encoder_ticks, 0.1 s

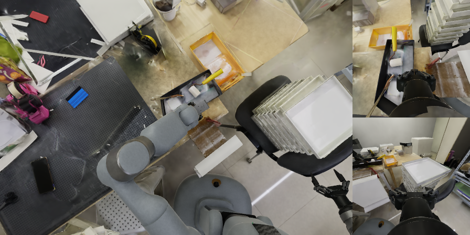R joints -121 73 71 135 20 -32 -37, 296 -342 127, 78 22 -59, 26 -96 -1, 102. L joints 138 46 -60 -96 -92 23 3, 527 224 38, 31 -22 -92, -77 -63 -11, 4. Camera 298 305 1200, 15 2 -99, 11 -99 0
668,2876,2857,3579,2278,1684,1622,102,3613,2568,1369,957,1005,2308,2082,4

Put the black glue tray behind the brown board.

668,2876,2857,3579,2278,1684,1622,102,3613,2567,1369,956,1005,2308,2082,0
